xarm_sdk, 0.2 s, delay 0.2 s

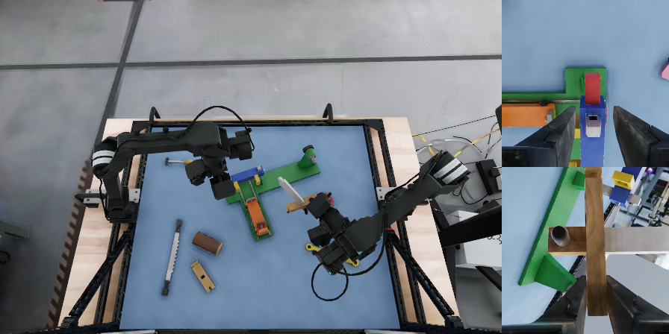R -16 -170 166, 75 46 -48, 21 52 83, 12. L 65 117 166, 0 0 -100, 94 33 0, 26. Camera -301 10 1031, 42 1 -91, 0 -100 -1
right.set_servo_cartesian([-16.5, -169.6, 166.2, 120.0, 17.1, 130.9])
right.set_gripper_position(128)
left.set_servo_cartesian([65.4, 117.3, 166.3, -180.0, -0.1, 109.1])
left.set_gripper_position(279)

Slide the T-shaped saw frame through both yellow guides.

right.set_servo_cartesian([6.3, -171.1, 159.5, 113.2, 32.9, 134.6])
right.set_gripper_position(0)
left.set_servo_cartesian([65.5, 117.3, 166.4, -180.0, -0.1, 109.1])
left.set_gripper_position(285)
